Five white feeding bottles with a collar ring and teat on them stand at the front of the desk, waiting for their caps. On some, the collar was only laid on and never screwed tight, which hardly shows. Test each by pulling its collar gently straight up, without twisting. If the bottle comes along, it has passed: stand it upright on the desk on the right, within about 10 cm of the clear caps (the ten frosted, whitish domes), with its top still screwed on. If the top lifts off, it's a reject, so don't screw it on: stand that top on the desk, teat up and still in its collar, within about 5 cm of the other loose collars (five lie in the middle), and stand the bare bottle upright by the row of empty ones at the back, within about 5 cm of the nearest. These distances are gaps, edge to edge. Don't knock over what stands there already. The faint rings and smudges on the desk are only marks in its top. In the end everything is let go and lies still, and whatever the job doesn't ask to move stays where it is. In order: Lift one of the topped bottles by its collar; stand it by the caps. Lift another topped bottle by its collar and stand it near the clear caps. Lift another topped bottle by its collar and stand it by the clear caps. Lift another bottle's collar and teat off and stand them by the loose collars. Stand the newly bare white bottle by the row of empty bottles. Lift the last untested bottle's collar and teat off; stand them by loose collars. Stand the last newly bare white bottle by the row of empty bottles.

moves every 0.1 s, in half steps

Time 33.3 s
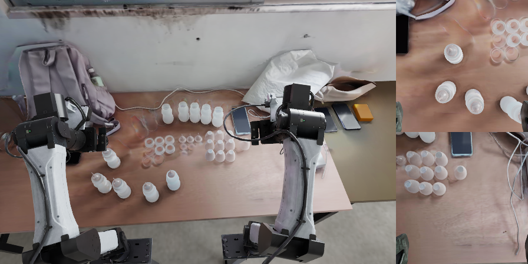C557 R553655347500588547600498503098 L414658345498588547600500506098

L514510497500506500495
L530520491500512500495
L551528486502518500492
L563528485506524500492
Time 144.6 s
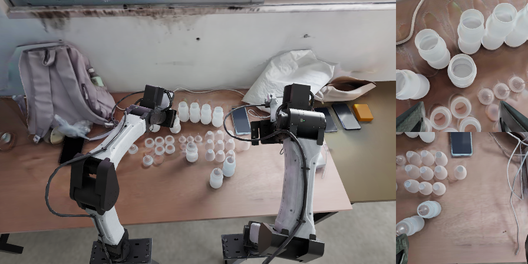C557 R553655347501588547600498503098 L468692395521577560595499468061

hold
hold
hold
hold
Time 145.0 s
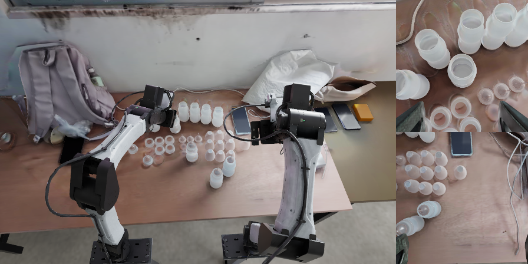C557 R553655347501588547600498503098 L468692395521577560595499468061

hold
hold
hold
hold
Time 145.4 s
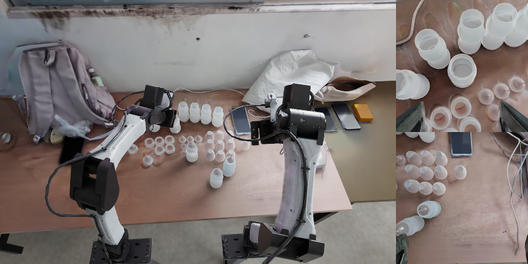C557 R553655347501588547600498503098 L468692395521577560595499468061

done
